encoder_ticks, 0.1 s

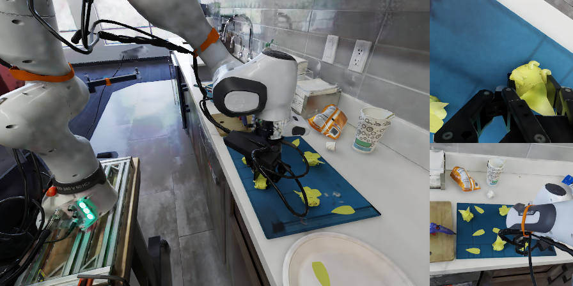R joints -13 12 -1 -132 0 145 -44, 507 -128 19, -1 0 -100, -49 87 0, 39. Camera 289 -535 451, 17 82 -55, 97 -22 -4
1897,2183,2039,541,2048,3697,1547,39

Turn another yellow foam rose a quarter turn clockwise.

1942,2175,1996,536,2070,3699,1955,0
